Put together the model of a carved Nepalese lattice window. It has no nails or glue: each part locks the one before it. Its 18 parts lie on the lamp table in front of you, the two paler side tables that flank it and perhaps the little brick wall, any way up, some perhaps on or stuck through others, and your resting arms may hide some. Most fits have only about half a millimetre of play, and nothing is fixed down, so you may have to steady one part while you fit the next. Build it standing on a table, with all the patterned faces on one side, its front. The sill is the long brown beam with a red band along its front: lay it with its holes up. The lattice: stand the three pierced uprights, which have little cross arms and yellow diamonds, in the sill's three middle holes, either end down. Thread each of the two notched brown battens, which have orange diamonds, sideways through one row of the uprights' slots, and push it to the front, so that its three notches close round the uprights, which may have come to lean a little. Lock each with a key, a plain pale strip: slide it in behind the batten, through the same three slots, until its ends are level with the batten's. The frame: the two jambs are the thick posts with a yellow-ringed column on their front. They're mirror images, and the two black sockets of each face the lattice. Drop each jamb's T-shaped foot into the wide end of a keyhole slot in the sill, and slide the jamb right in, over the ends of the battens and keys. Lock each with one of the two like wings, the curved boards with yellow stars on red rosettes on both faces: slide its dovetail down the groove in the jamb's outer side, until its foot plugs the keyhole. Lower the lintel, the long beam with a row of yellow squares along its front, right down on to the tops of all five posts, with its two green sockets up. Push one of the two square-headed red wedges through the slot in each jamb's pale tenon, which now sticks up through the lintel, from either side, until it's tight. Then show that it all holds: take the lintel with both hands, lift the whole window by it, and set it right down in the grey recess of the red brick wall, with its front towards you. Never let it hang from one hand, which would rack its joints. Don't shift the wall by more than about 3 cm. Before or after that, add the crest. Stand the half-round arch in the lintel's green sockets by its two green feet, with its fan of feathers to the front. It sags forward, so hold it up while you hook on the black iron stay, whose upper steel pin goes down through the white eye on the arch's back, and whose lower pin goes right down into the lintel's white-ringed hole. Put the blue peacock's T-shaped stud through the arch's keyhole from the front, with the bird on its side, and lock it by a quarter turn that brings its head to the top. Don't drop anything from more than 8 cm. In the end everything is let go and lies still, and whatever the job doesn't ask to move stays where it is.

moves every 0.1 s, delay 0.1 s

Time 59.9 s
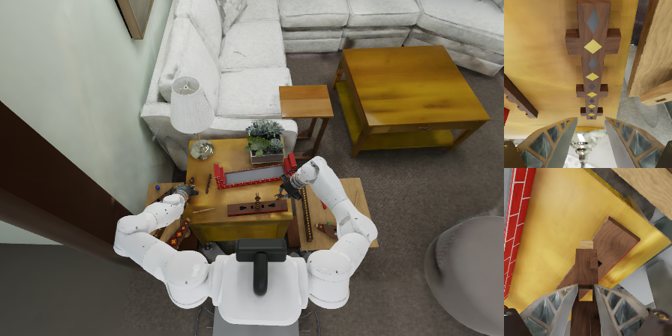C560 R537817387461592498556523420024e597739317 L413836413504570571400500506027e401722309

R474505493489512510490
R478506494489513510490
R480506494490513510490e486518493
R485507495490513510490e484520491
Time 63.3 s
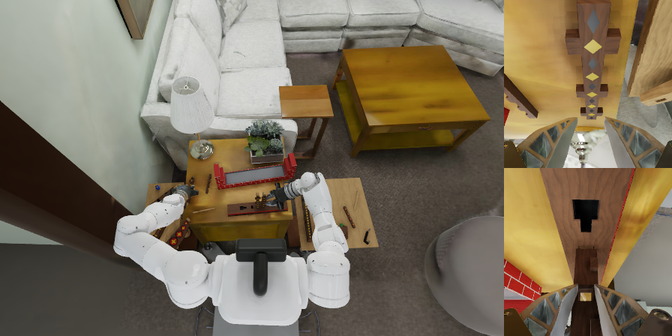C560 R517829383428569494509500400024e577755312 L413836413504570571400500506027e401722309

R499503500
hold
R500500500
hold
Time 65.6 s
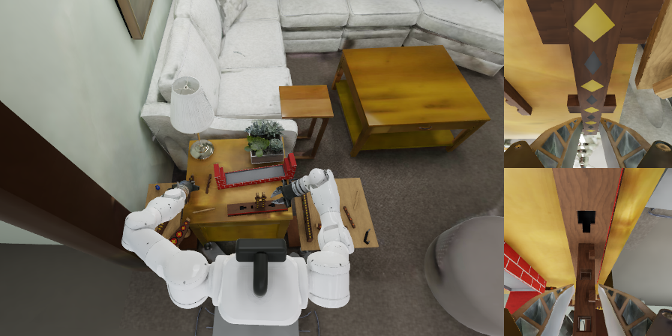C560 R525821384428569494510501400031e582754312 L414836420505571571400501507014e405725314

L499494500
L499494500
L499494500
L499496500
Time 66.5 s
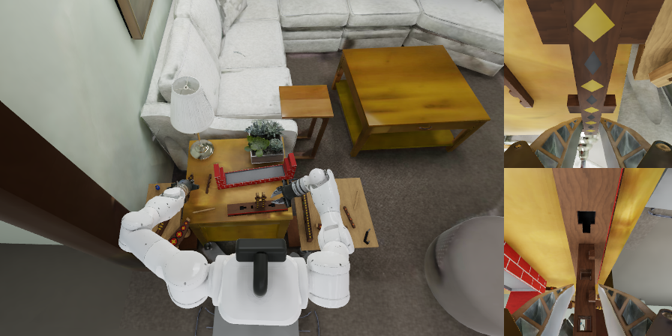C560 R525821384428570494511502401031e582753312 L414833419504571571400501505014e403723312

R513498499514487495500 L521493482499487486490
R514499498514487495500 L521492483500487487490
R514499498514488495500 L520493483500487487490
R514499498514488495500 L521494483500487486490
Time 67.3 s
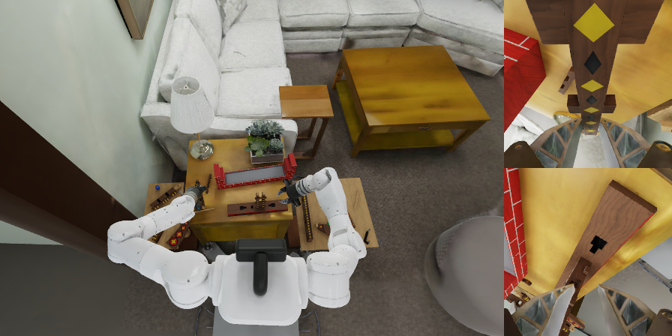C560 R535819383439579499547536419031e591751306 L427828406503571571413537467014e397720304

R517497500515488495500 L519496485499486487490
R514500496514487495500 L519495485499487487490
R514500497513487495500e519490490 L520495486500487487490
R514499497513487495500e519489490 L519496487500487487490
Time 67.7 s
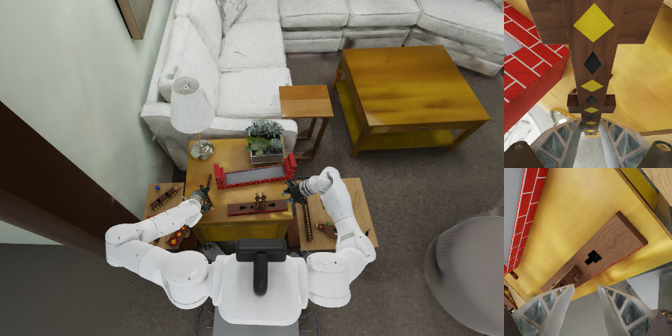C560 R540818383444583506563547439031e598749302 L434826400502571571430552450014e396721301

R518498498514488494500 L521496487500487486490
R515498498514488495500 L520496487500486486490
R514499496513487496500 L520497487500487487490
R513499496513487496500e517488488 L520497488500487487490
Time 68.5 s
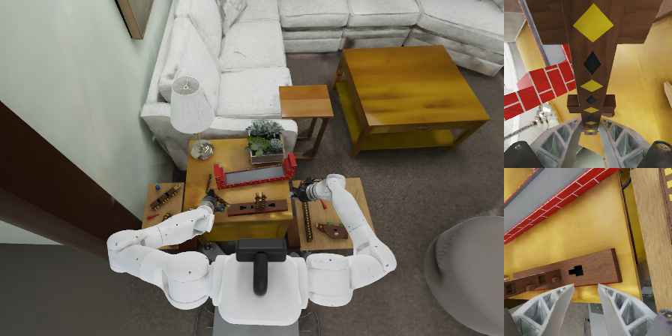C560 R551816382451585521584552486031e610742293 L448822391501571571477569431014e396726297

R506499498509492498500e515482496 L510500493500491492490
R508500497507492497500e518477498 L513498494500492492490
R511500498504495496500 L510499496500496495490
R507496503505497498500 L506500498500496496490
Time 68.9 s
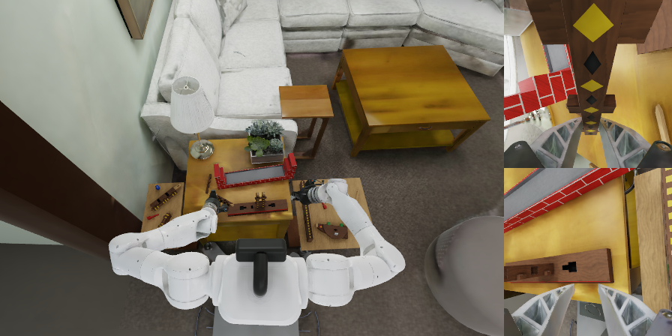C560 R554816381452584524587550499031e614737291 L452822388501571571491570429014e397729296

R503499499505496499500 L506500498500495496490
R504501498504496499500e510482502 L507499498500496496490
R504501497503496498500e510480504 L507499497500496496490
R508496502504496497500 L506499498501496496490
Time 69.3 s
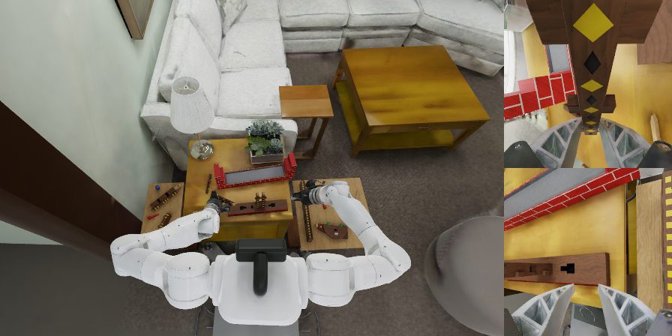C560 R555817380451583527587549507031e617733290 L454822388500571570499570429014e398731295

R506495504505496498500 L507500497501496496490
R503499499504497499500 L505500497500497497490
L504500498
R500502497e502494502
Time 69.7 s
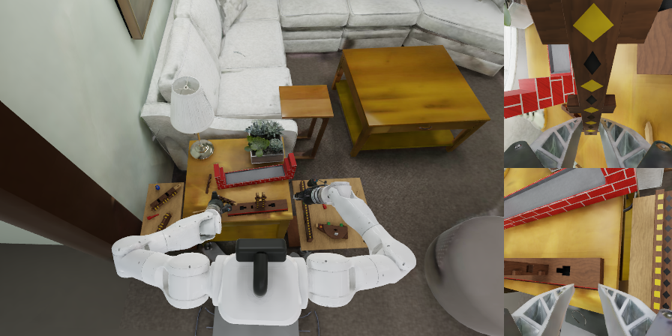C560 R557815382452583530588546513031e619729290 L456822387500571571505571429014e398733295

R499501499e501495503
R500498501
R499498502
hold
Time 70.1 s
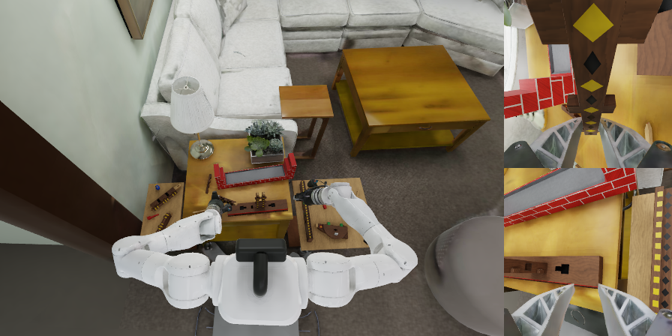C560 R557815381452583530588546513031e619727290 L456822386500571571505571429014e399734294

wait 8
R505499499505494498500 L507500497500494494490
R510498499511488496500 L514500495500488488490
R516498497513487495500 L519500492500487486490
R517499496513488495500 L518501491500487487490
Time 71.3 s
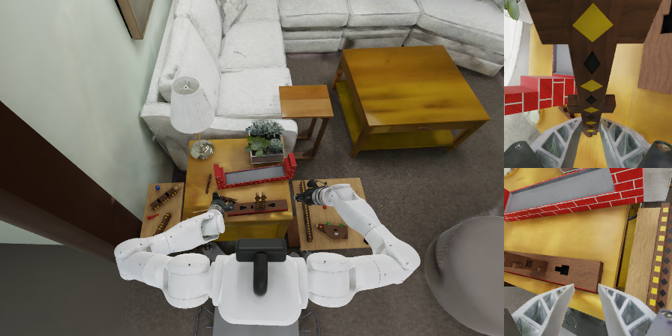C560 R558814382451580534587541528031e621725289 L460821386500570571521569431014e400737293

R518500496513488495500 L518502491500486487490
R518500495513488494500 L519502492500486487490
R518500495513488494500 L519502492500487487490
R517500495513487495500 L519502492500487486490
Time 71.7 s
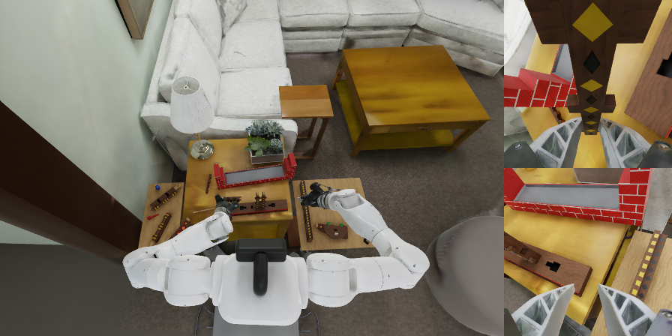C560 R563813382449576541582527551031e623720285 L467821383498570571547564439014e406747287

R518501495512488495500 L518503493500486486490
R520501496512488494500 L518503494500486486490
R519500496513488494500 L518504494499486486490e522520487
R518500496513488495500 L517505494499486487490e522518489
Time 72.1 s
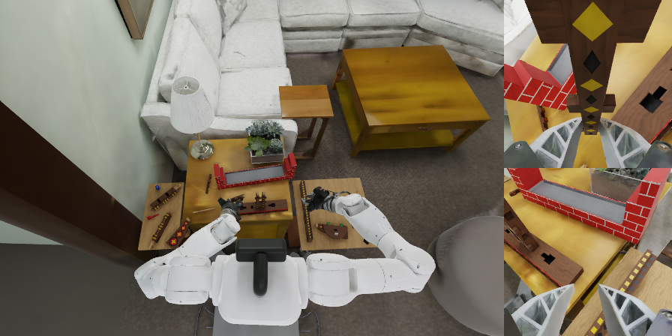C560 R568811381446570546571509570031e625716283 L474821381498570571570552450014e415757280

R513503495506494497500 L517503497501486487490
R508504497 L518504496500486487490
R503501499 L517506496500486487490
R502501499 L518505497500486486490e524512490
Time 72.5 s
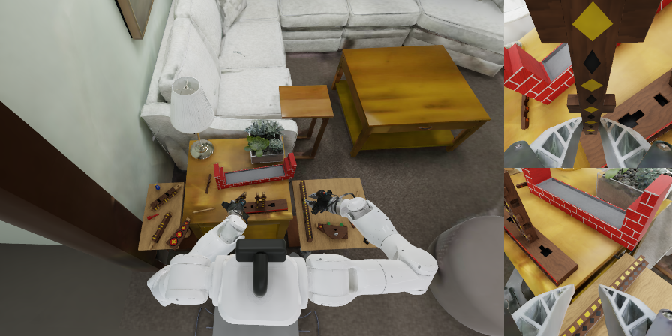C560 R572812380444568548566501575031e625714282 L481822380497570571587537467014e425764274

R502501499 L517506497500486486490e522510493
R502501499 L517504500501487487490
R502501499 L517506499500487487490
R502501499 L517506499500486487490
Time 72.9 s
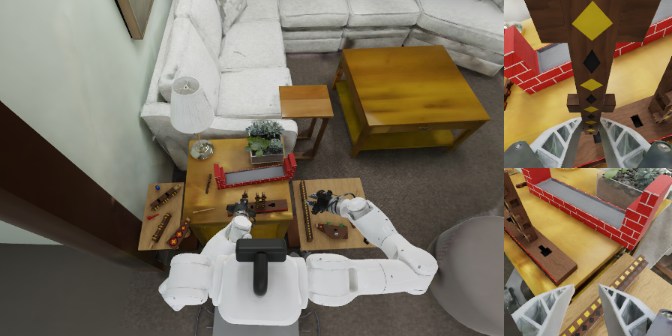C560 R572812380444568548566501575031e625714282 L488823379497570571597519485014e435769271

R502501499 L517506499500486487490
L518506499500486487490
L516506499500491491490
L515506499500496496490
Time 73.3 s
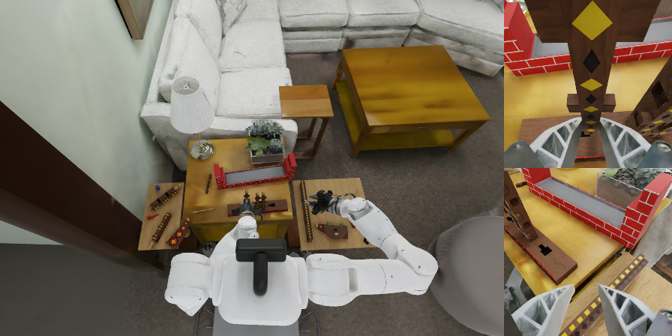C560 R572812380445568548566501575031e625714282 L495825379496570571600501505014e446771267

L511505500500498498490
L511503501500498498490
L508502502
L507501501500499499490
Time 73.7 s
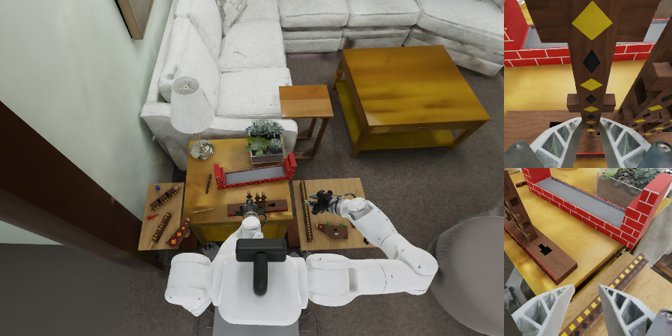C560 R572812380445568548566501575031e626714282 L499827379496571571600497509014e450772267

L506501501
L505501501500499499490
L503503501
L501504501
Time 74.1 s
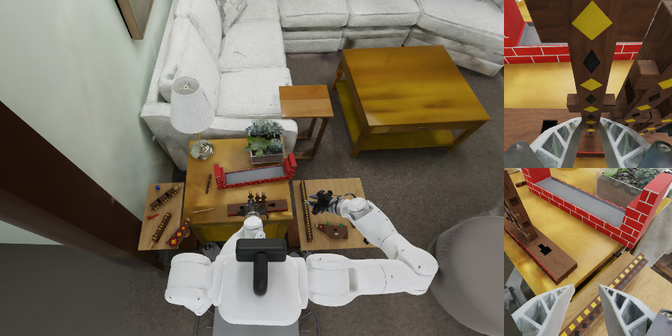C560 R572812380445568548566501575031e626714282 L501827379495571570599496511014e452772268

L501503501
hold
hold
hold
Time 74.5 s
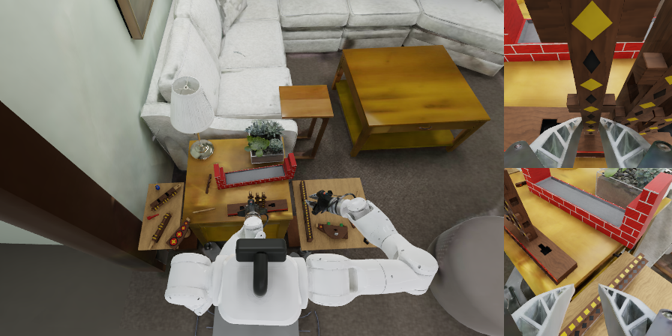C560 R572812380445568548566501575031e626714282 L501828380495571570599496511014e452772268

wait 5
L499502500501501501490
L499504500
L499507500
L499507500
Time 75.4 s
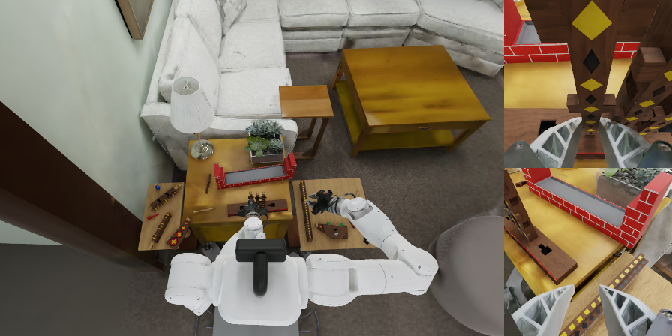C560 R572812380445568548566501575031e626714282 L501829380496570571599497510014e452772268

L499505500
L499506500
L500507500
L500506499
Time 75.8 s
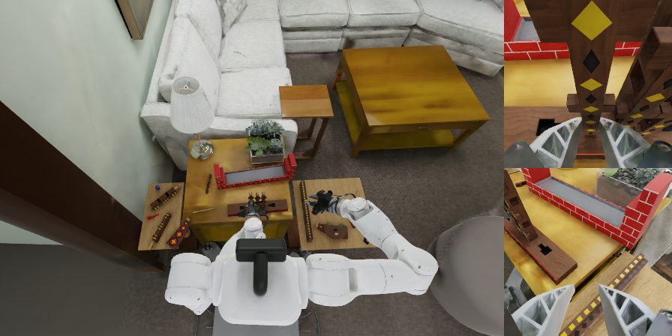C560 R572812380445568548566501575031e626714282 L501831380495570571599497510014e452772268

L500506499
L500507500
L500506500
L500503500
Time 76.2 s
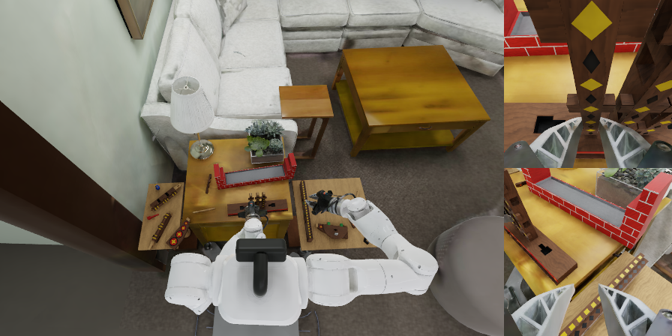C560 R572812380445568548566501575031e626714282 L501834380495570571599497510014e452772269

hold
hold
L500502499
L500502499
L500500500
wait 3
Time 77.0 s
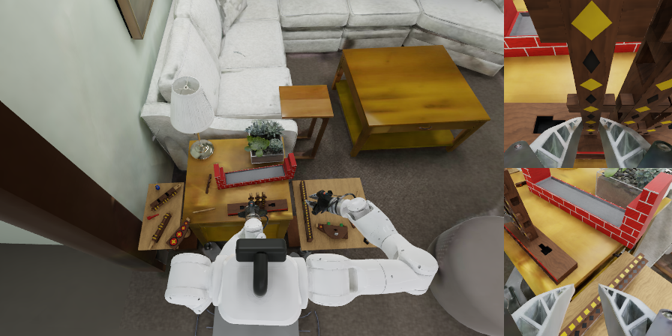C560 R572812380445568548566501575031e626714282 L501834380495570571600497509014e452772269

L500500500500500500514
L500500500500500500508
L500500500500500500505
hold
hold
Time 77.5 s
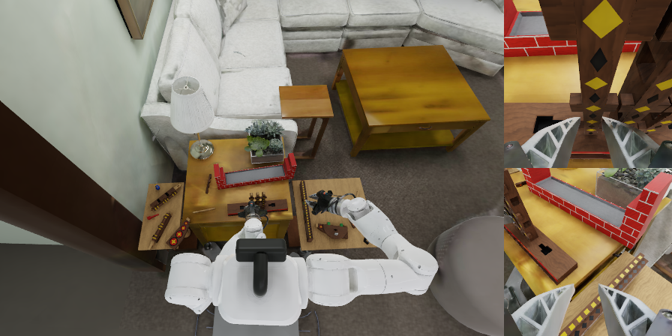C560 R572812380445568548566501575031e626714282 L501834380495570571599497509022e452772268

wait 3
L500493493
L501487486
L493483483
L483481483500502500500
L472491495
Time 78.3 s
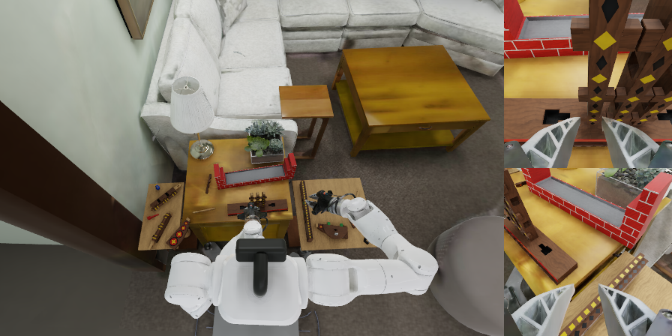C560 R572812380445568548566501575031e626714282 L499828375496570571600497509022e449772265

L466502508500502501500
L463507514500503501500
L475502510
L475502510501501501500
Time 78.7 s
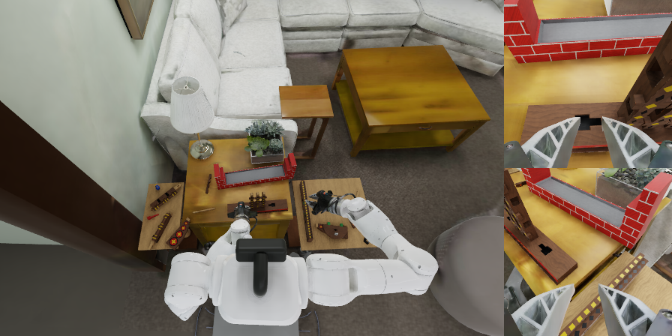C560 R572812380445568548566501575031e626714282 L488829378499570571600497505022e439769264

L473504513500502501500
L461505516500502502500
L475503511
L474504510501501501500
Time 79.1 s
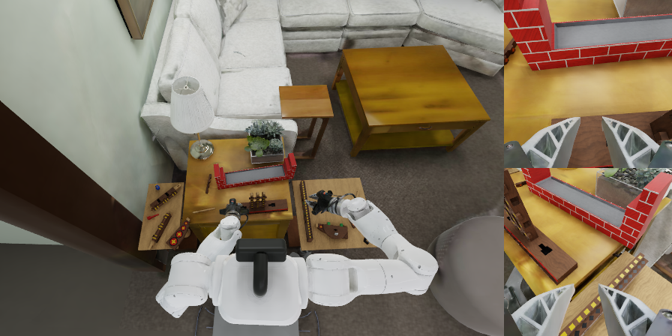C560 R572812380445568548566501575031e626714282 L478831382501570571600497502022e432767266

L472505512501502500500
L461506515500502502500
L475503510
L475503511500501502500e492496503
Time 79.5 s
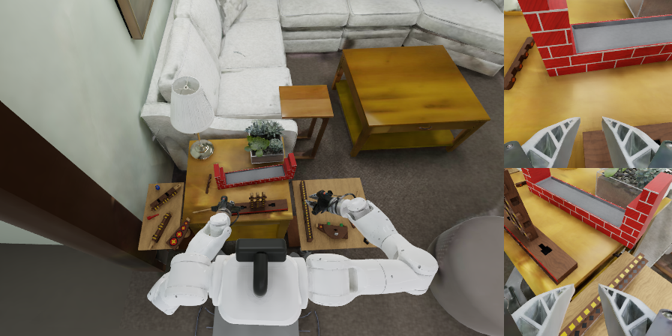C560 R572812380445568548566501575031e626714282 L467833387503570571600498499022e425764268

L472505513500502501500e489494504
L461506516501502502500
L475503510
L475504509
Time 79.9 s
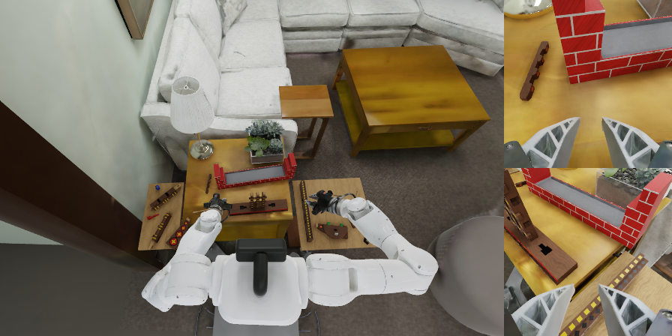C560 R572812380445568548566501575031e626714282 L457835391504570571600499495022e420762270

L472505512500502500500
L464505515500502501500
L474502511
L480502509500501501500
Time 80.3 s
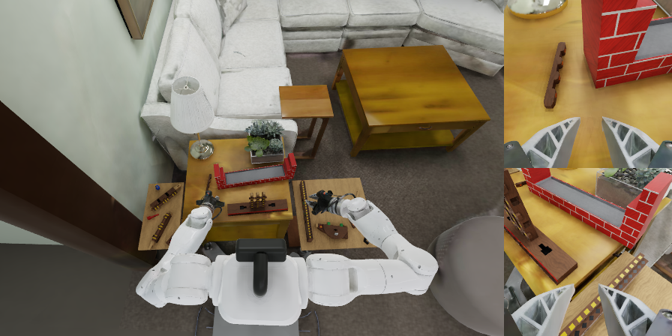C560 R572812380445568548566501575031e626714282 L447837396506570571600499493022e416759273

L482502508
L481502508
L485502506500501501500
L488501505
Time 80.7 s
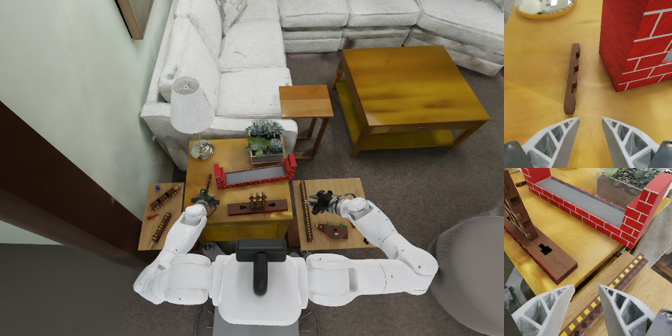C560 R572812380445568548566501575031e626714282 L441839398507571571600499491022e414757275

L489501504
L492501504
L492501503501501500500
L493501503
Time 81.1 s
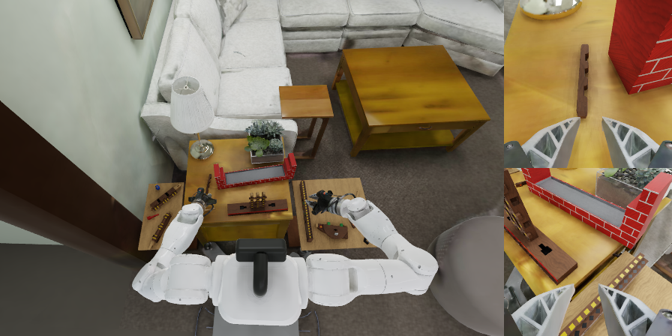C560 R572812380445568548566501575031e626714282 L438839400507570571600499490022e413756277

L491502502
L495501502
L498500501
hold
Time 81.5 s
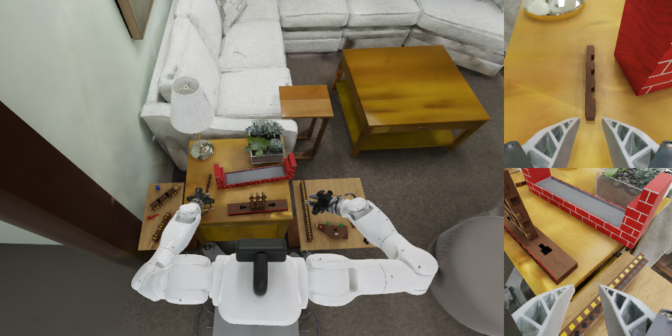C560 R572812380445568548566501575031e626714282 L435840401508570571599499490022e413756278

hold
L500505507500501502500
L501511513
L502512514
L502510513500501501500
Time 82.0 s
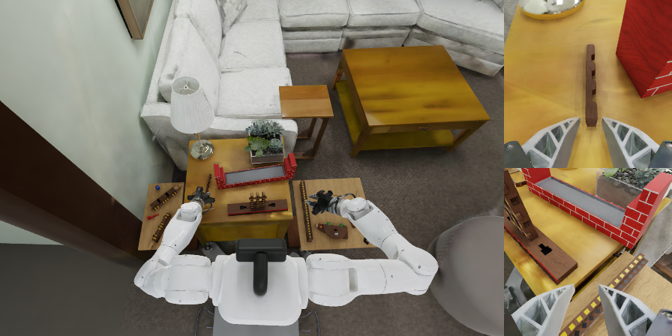C560 R572812380445568548566501575031e626714282 L435842404507570571599501489022e415757281

L501509511
L501508511
L501505506500500500479
L501502503500500500479
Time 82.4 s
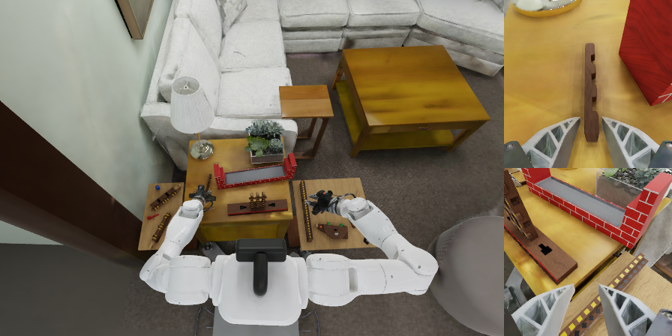C560 R572812380445568548566501575031e626714282 L436846408507570571599502488017e417758285

L500500501500500500488
L500500500500500500488
L500500500500500500488
L500496500
L500492500
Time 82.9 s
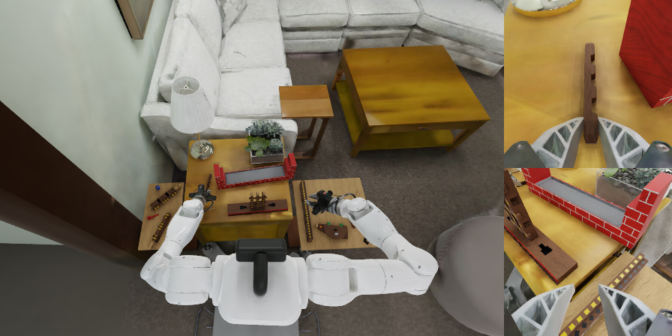C560 R572812380445568548566501575031e626714282 L436846408507570571599502488013e418758286

L499480500
L499471500
L499478501
L499492501
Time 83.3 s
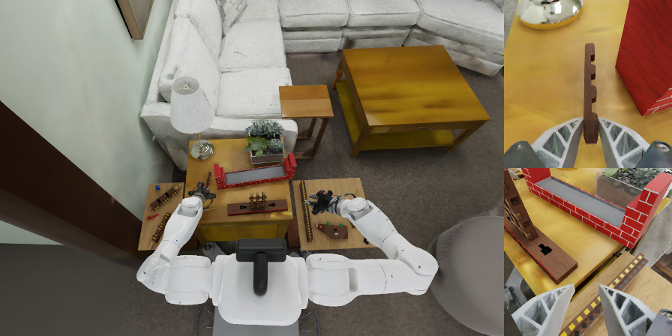C560 R572812380445568548566501575031e626714282 L436838409507570571599502488013e415757284

L499501498
hold
hold
hold
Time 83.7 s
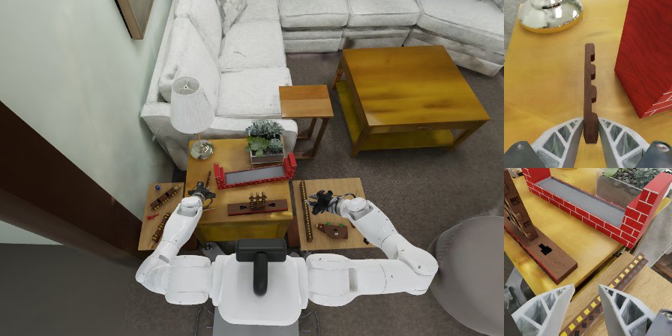C560 R572812380445568548566501575031e626714282 L436838408507570571599502488013e414756283

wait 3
L498496486499505499490
L498494471497511499490
L494495466497512500490
L496495465497513499490
L497494463497515499490
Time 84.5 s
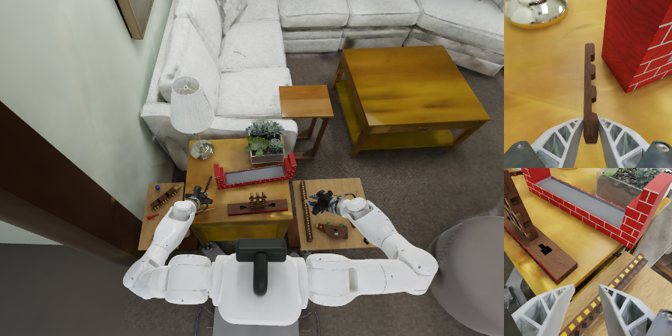C560 R572812380445568548566501575031e626714282 L436835398518572567597499474013e406750278

L496496473497511500490
L497496474497511499490
L500492472497516497490
L497493473498518498490
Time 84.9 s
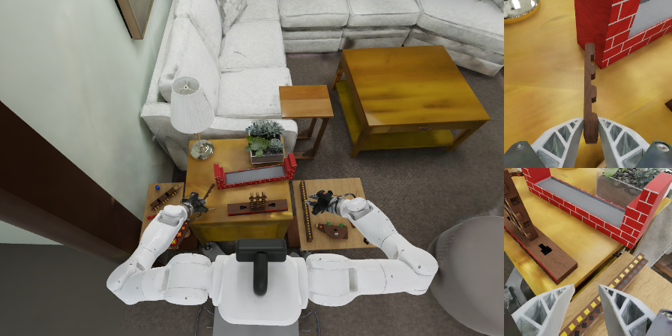C560 R572812380445568548566501575031e626714282 L436832387533573559590495456013e398740274

L496494478498517498490
L499496483498517497490
L500494492499517497490
L503494499501517497490
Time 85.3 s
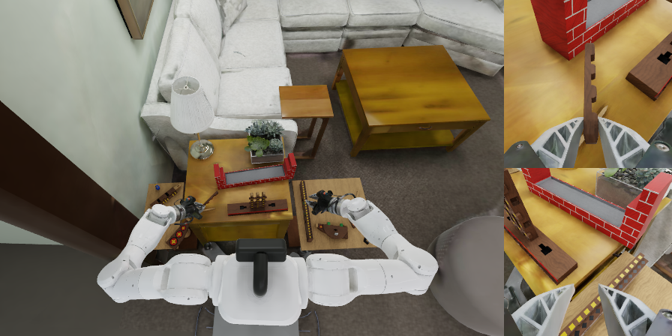C560 R572812380445568548566501575031e626714282 L437829378551573546574490434013e395734276

L507493505502517496490
L512495509502517496490
L514495514503516496490
L519496515504517497490
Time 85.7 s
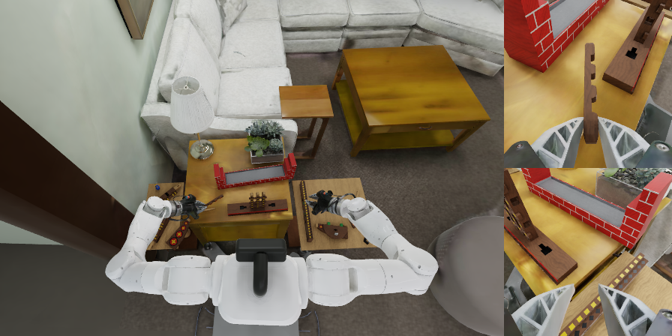C560 R572812380445568548566501575031e626714282 L441827378565569532554488417013e398738285

L522498515505517498490
L528499512505517499490
L531501508505517501490
L533503501504515503490
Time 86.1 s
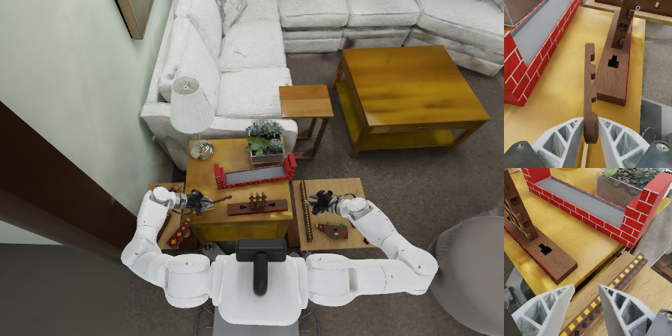C560 R572812380445568548566501575031e626714282 L450828381573566519531493405013e405743296

L531504495503512504490
L527504493502511504490
L516503495501507502490
L513501498500504501490
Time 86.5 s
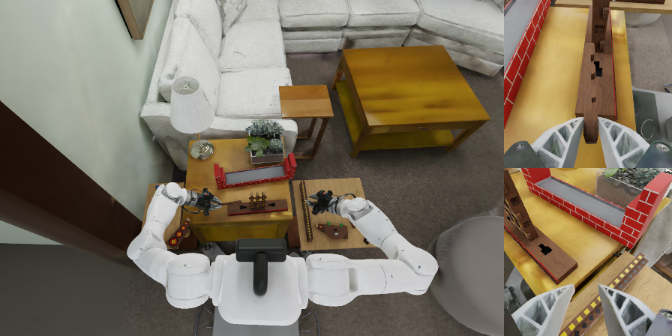C560 R572812380445568548566501575031e626714282 L461829380572569510515498401013e409744301

L513502498500503502490
L515501498501503501490
L512501498501503501490
L509502498
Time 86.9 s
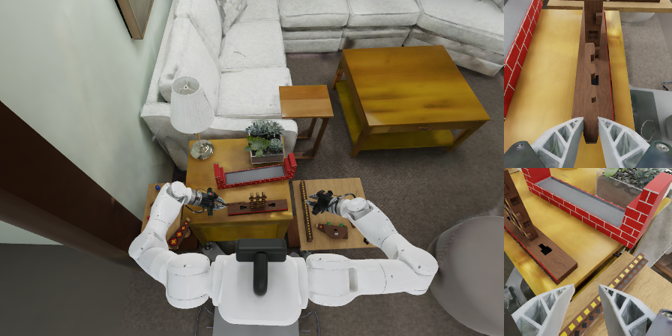C560 R572812380445568548566501575031e626714282 L466829379571570508512499401013e409744301

L510501498
L509501499500502501490
L506502498
L505501499
